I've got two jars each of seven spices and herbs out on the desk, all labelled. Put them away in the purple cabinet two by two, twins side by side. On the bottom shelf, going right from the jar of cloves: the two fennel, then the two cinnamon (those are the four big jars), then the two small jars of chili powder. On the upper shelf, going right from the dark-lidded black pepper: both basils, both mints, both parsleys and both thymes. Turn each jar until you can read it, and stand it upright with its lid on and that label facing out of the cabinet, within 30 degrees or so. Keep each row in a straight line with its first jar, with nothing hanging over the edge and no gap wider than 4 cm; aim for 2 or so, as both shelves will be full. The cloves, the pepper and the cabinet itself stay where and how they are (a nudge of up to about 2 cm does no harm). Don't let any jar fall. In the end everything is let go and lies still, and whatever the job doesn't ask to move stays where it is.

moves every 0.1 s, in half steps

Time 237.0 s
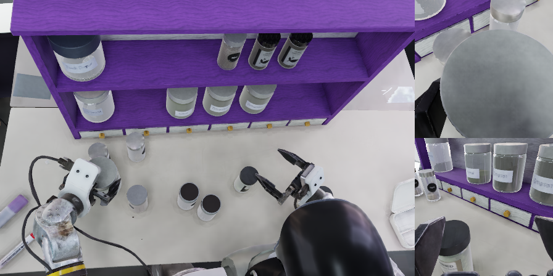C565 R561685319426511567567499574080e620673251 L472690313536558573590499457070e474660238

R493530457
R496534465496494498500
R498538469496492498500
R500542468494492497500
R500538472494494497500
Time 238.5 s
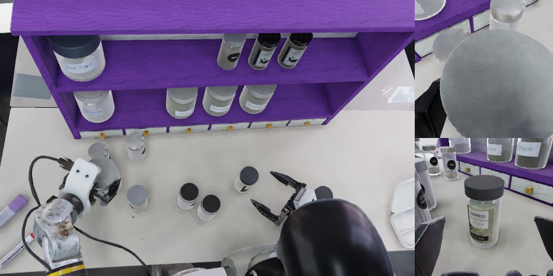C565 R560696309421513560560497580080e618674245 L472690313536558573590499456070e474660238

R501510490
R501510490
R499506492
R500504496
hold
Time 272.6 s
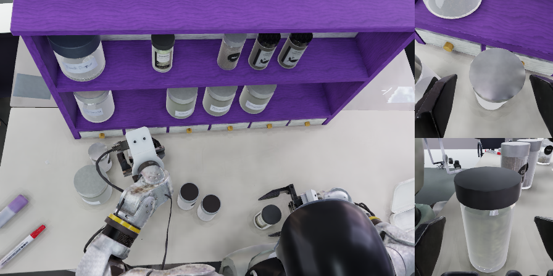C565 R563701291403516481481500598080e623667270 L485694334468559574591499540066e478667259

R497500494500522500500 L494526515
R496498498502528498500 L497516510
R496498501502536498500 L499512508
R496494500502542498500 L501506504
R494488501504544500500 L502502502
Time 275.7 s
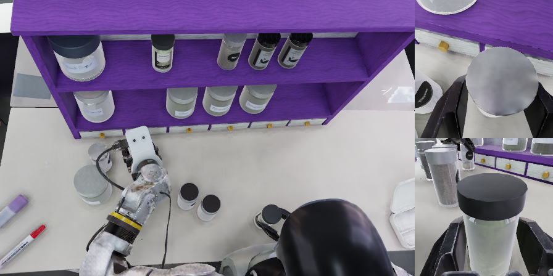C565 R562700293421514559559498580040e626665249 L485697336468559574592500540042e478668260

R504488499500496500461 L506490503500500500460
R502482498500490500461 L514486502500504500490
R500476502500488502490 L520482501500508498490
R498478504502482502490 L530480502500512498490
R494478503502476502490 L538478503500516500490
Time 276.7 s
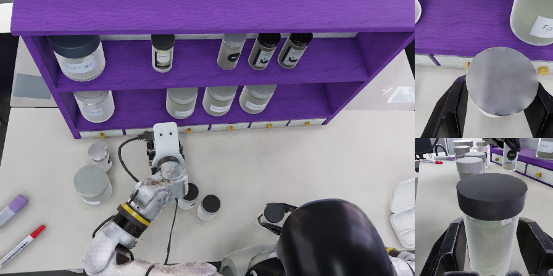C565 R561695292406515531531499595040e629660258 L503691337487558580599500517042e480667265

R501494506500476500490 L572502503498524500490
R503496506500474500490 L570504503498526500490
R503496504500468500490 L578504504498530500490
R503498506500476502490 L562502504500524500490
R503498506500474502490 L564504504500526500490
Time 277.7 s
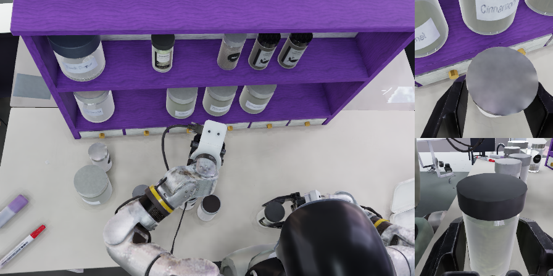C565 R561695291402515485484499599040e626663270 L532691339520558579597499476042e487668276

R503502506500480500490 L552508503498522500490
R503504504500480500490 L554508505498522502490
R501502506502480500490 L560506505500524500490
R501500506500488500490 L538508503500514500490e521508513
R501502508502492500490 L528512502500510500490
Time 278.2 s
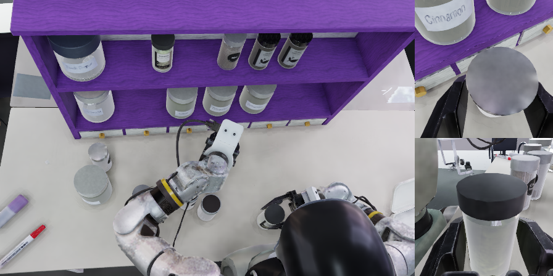C565 R562697289406515470469500595040e624665273 L542693339531559575593500462042e491669280

R499504510502492500490 L530510502500510500490
R499504510502492500490 L526510503500508500490
R499502510502494500490 L526508503500508500490
R499500512 L520504502500506498490
R498502514504498502490 L516506502
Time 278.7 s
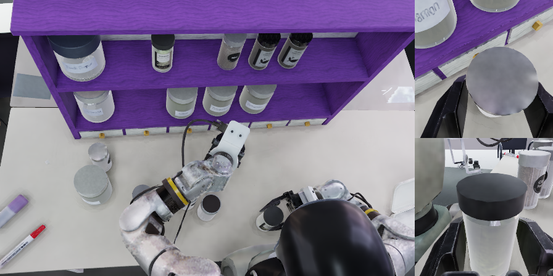C565 R562698288408515464463501593040e622667274 L546695340534559573591500457042e493670281

R498506514504496502490 L514508502500504498490
R500510514 L514512502
R500510512504498502490 L512514501
R500504514 L510506501
R500500514 L508502501
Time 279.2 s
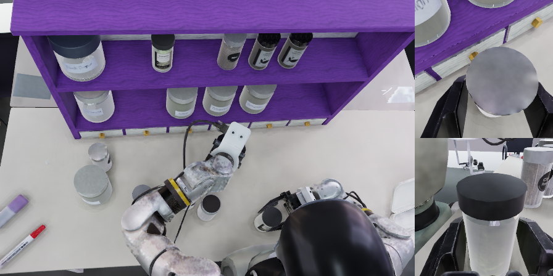C565 R562700288409514460460499591040e619669275 L547697340535559573590500456042e494670281

R500500512 L508500499
R500500512 L508500499
R500500512 L508500499
R500500512 L508500499
R501500510 L506500499
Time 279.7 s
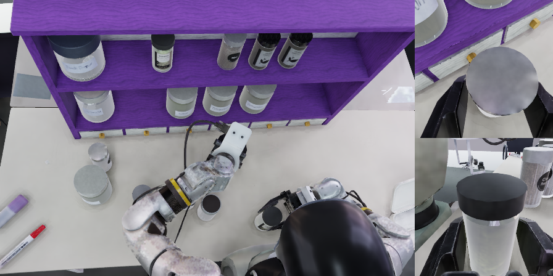C565 R562700289409514460459499591040e619670276 L548697340536559573590500456042e494670281

R501500508
R499500506
hold
hold
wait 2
R500500500500500498526 L500500500500500500524
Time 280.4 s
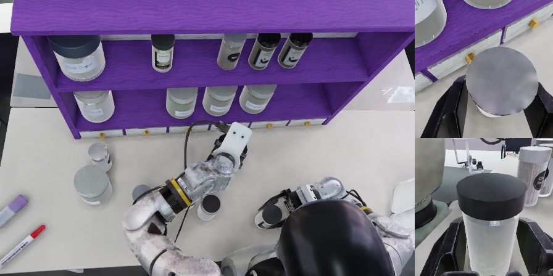C565 R562700290409514461461499592041e619669276 L548697340536559572590499456043e494670281

R500498500500500498526 L500498500500500500524
R500498498500498500521 L500498500500500500520
R500494496
R500488498 L500490498
R500484500 L500482496
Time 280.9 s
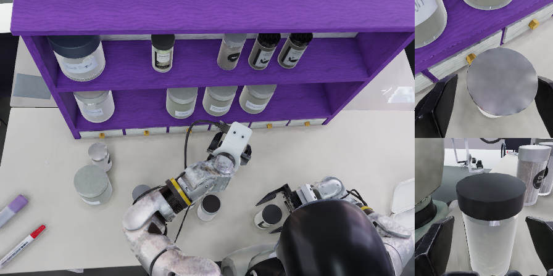C565 R562700290409515461460499592064e620669276 L548697340536559573590500456064e494670281

R500478500 L499474494
R502476502e513476510 L497472494
R500474502e513474512 L495468491
R500474500 L495466489
R498474498 L494454485502498498500
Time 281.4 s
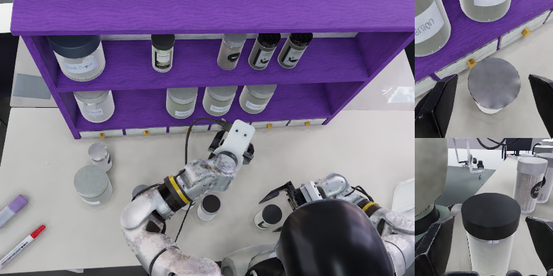C565 R563695290409515460460499592064e622664277 L548690338536558573590500456064e493668282

R500472500498500504500 L492442481
R500468502 L477436473504496499500
R500466504498498504500 L462438465504496497500
R500474504 L469460474
R498478504 L463476471502498496500
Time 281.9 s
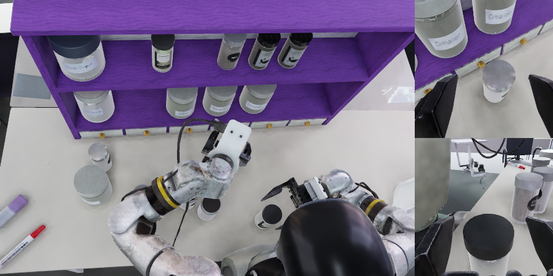C565 R562690290409513459459500591064e624661278 L542679333535555576591500458064e488665280

R500480504500498502500 L443486471504496497500
R500476504 L424486464506494497500
R500482504 L453484476509498495500e466500449
R498482504 L454482480511498495500e471500444
R495480505500498502500 L442488479510498497500
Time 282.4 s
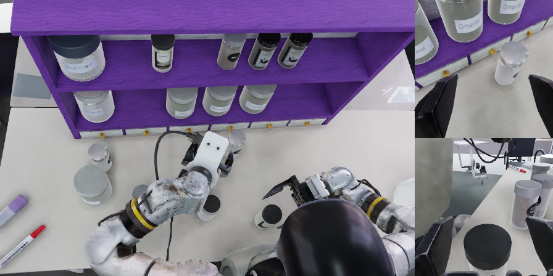C565 R562686291410512458458500591064e624659278 L530678326535553577592497460064e479665267

R495478505 L427492475510494499500
R491478507 L428484479514496498500
R485480508502498500500 L428482483517496496500
R474486511505500495500e496484520 L419482484518494498500
R466494512505500489500e493484523 L419482484518494498500
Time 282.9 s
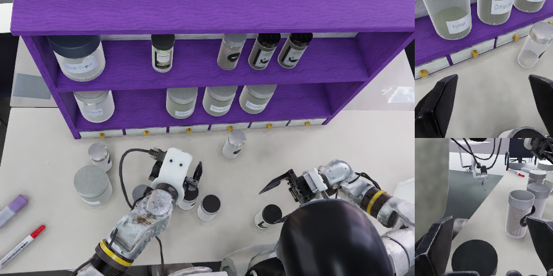C565 R559682293411514457457498590064e624657281 L514679320533548581593496465064e474661246

R473502505503500488500 L435482490516496500500
R476508501501502488500 L433480492518494500500
R475508503506504487500 L426494483516494500500
R471508504508504485500 L414498475516492500500
R479506503505502489500 L437498484512494503500
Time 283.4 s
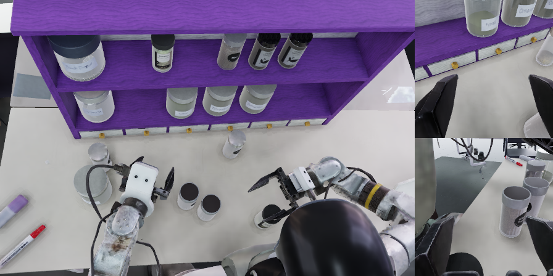C565 R553683294412524460458499591064e623655284 L499678315530538587595496469064e478660230

R483506504505504489500 L438496482512494503500
R483506504505506489500 L435506472510494501500
R479506503508506485500 L418512462510490499500
R487506504505504489500 L441508472508494501500
R487506504505504489500 L441508470506496501500
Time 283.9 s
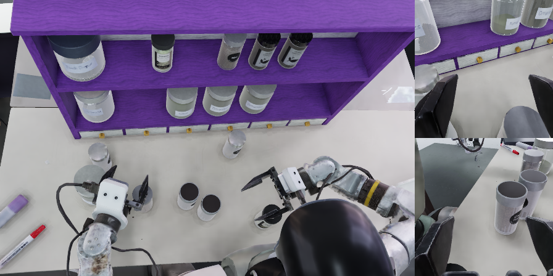C565 R550685294413533464461499592064e623653285 L486678310527529592596497473064e483662223

R487506506506506487500 L436510464506496501500
R483506506508506485500 L423514454506492501500
R489504505505504489500 L444510465504494502500
R491506505505504489500 L444512463504494502500
R489506507506504485500 L439514456504496500500
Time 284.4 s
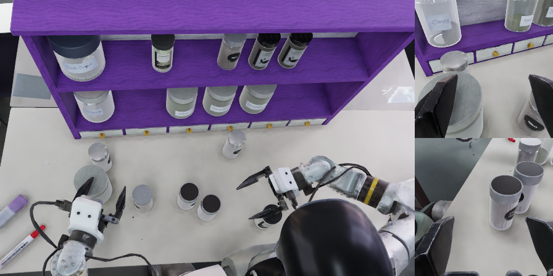C565 R547686296415543468465499594064e622651287 L474680303524524594597498475064e485663220

R487506506506504483500 L430516451504494499500
R483508508506506481500 L439524458
R479510509506510481500 L448530465502498500500
R483508506506508487500 L465526475
R485508504503508492500 L478534479498502500500
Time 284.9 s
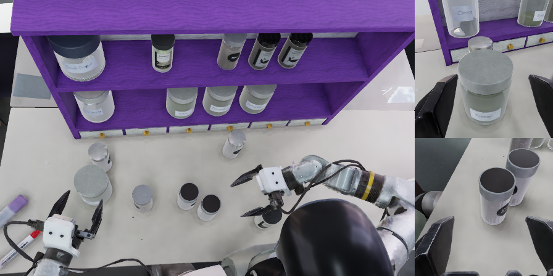C565 R544688297420555475470499595064e620650290 L464684298524519595597499476064e486667223

R485504504502508496500 L488536484
R485502506502506496500 L488538486498504500500
R487502504502506498500 L490534485
R487500504500504498500 L490530485
R490500503502504498500 L492526487496502501500
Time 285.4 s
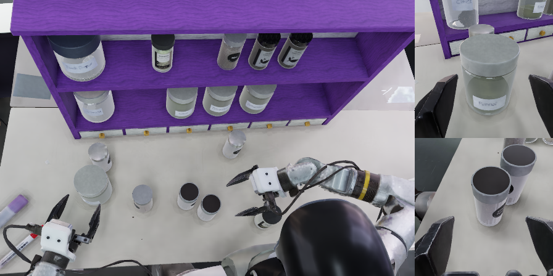C565 R541690298421557479474499597064e619650291 L462689297526517595596499474064e486670227

R490500503502504498500 L492524487
R490498503502504500500 L492524487496502500500
R490498503502504500500 L492524487
R492496503 L494518487
R494496501 L498512488
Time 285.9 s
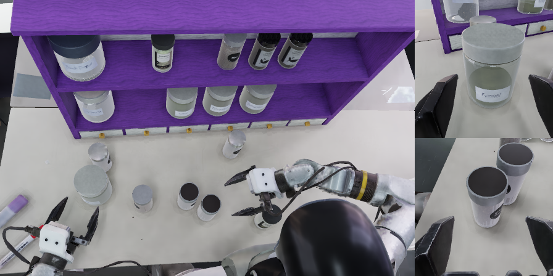C565 R540690298421558482477499597064e618651292 L461693296528517595596499472064e485672230

R496494501 L499508490
R496494501 L499506492
R496494501 L499504492
R496496501 L497504492
R498496502 L499502494
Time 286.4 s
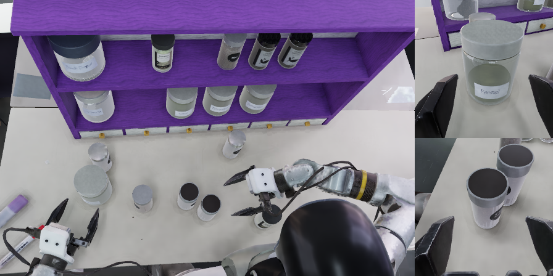C565 R540690298421558482477499597064e618651292 L461693296528518594596498472064e485671229

hold
hold
hold
hold
hold
hold
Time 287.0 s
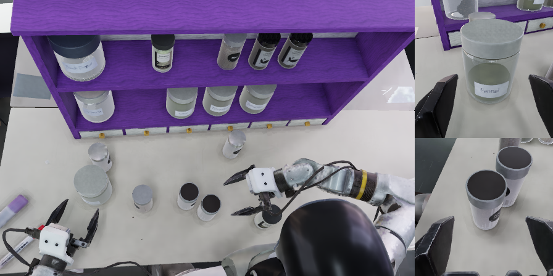C565 R540690298420558482477499597064e617651292 L461693295528518594596498472064e485671229

L505504521502502500517
L511510540502502500517
L514516550500500502510
L513520542
L512516536
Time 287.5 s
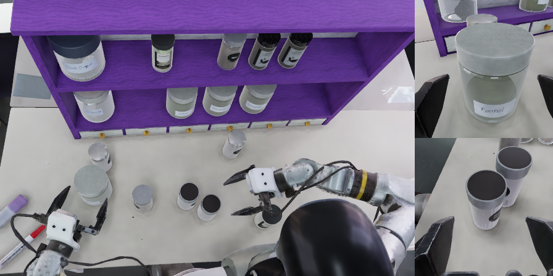C565 R540690298420558482477499597064e617651292 L463695303528518594596499472081e485673233

L512514530
L511512526
L509510521
L508510519
L506510517
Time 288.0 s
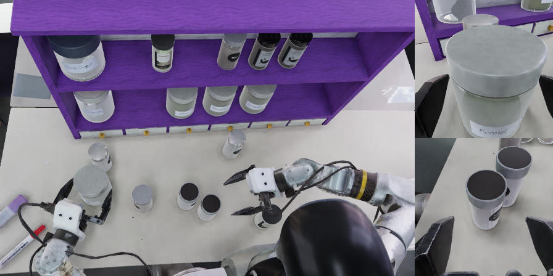C565 R540690298421558482477499597064e618651292 L465696308528518594596499471081e484674236

L506510517
L506510517
L505508511
L503508506
L502506502
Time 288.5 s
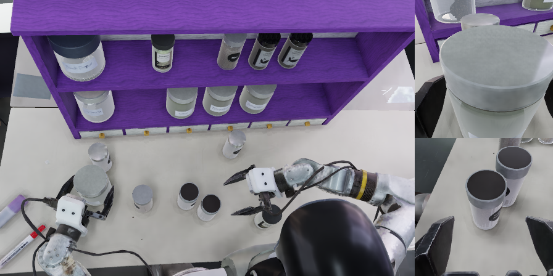C565 R540690298421558482477499597064e618651292 L466697310528518594596499471081e484675238

L504504502
L504504502
L504504502
hold
hold
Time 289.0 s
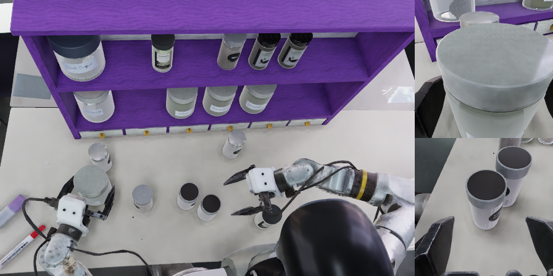C565 R540690298421558482477499597064e617651292 L466697310528519594596499471081e485675238

hold
hold
R496502498 L500500500500500500460
R492506497 L498498500500500500460
R489508495 L500498500500502500460
R487508492 L500498500500502500460
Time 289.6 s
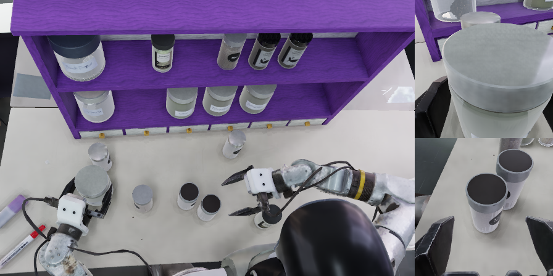C565 R538690298420557482477499597064e617652293 L466697311528518594596499472070e485675238

R491512495 L496488498500500500460
R489512495 L494478497
R483516494 L491466493500502500490
R477520493 L489454493504504500490
R471524492 L488430482508510501490
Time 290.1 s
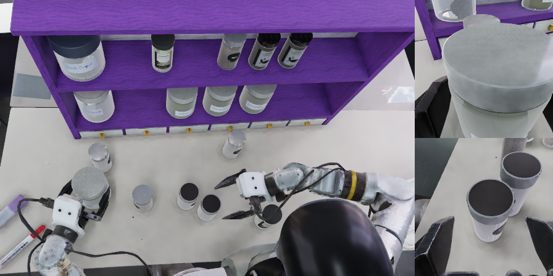C565 R534692296420557481477499597064e614654294 L465694308530521593595497470070e483672235

R469526492 L491416475508516501490
R478522495 L492428481508512503490
R482520498 L508426499510508501490
R482518498 L521424511508508501490
R479518493 L526416515508508501490
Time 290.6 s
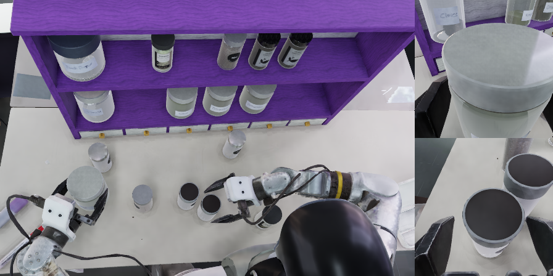C565 R529695295420557482477499597064e609658296 L467682305538521590592497462070e480666231

R486514496 L520432515508506501490
R494510499 L518446514508502501490
R498508500 L514452516508500503490
R498506498 L514456516508498503490
R498504498 L512460514508498501490
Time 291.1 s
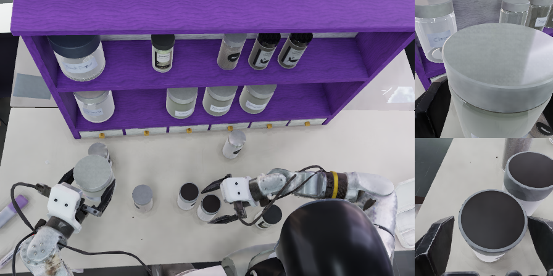C565 R528697295420558482477499597064e608659297 L471674308539520590592497460070e479662229

R498504498 L509466511506498501490
L507468509506500503490
L507468509506500503490
L507468509508498503490
L507468511508498503490
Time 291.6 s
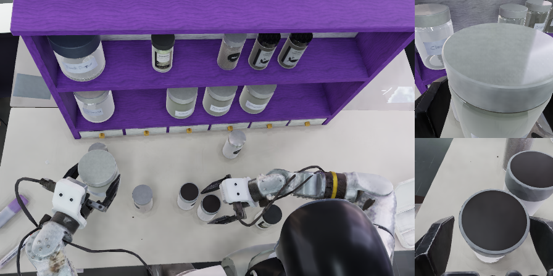C565 R527697295420558482477499597064e607659297 L473671310539520590592497461070e478661228

L503472508508500503490
L500478504
L496480503506500501490
L496480503506498501490
L496482503506498501490
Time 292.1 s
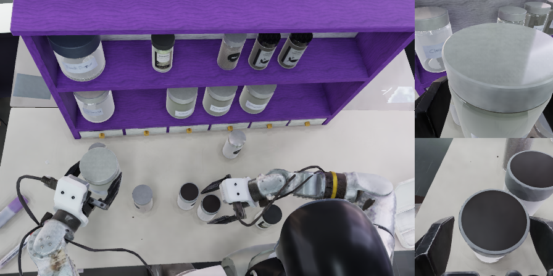C565 R527697295420558482477499597064e607659297 L474670310539520590592497461070e478660229

L496482501506498503490
L498486502
L498490502
L500494502
hold
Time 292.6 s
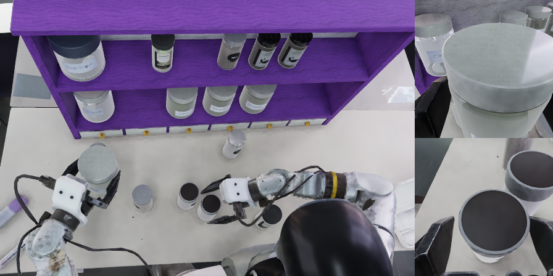C565 R527697295420558482477499597064e607659297 L473668310538519590592498461070e478660228

hold
hold
hold
hold
R500498500498500500460 L511492509500498500490
R500498500498500500460 L522484519500494500490
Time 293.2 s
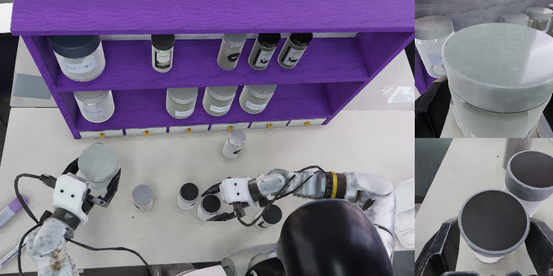C565 R527697295420558482477499597047e607659297 L474667312537518591593499462070e478660229

R500498500500500500460 L534482533500486498490
R500498502500500500460 L541486543500480498490
R500492502500500500460 L543502556500474498490
R501488504500502500460 L542522564498468498490
R500484504 L533532555496472498490
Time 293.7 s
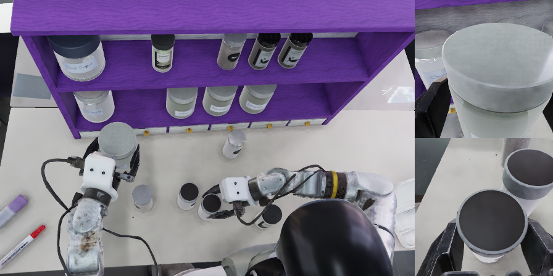C565 R528697295421559482478499597043e607658297 L482665323520516597598499480070e477662233

R501482508500504502490 L525540556496474498490
R500482512501506504490 L516546563496476500490
R502482516501508504490 L515550570496476501490
R500486512 L508548547492484501490
R500490516500508502490 L510542548494492503490
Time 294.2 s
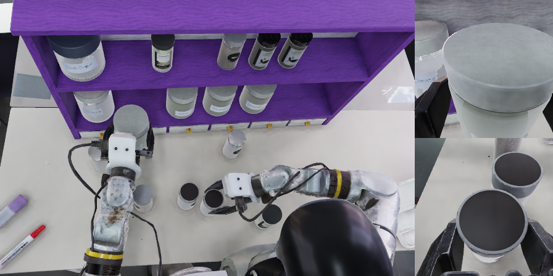C565 R529695298420559486482499598043e609657297 L486672336505517598600497495070e478669246

R503492527500514502490 L515534560496496503490
R505494537500520502490 L519526577
R504494531500516502490 L516528552
R505494525500516502490 L506526549498492504490
R505494523500518502490 L503522553498488504490
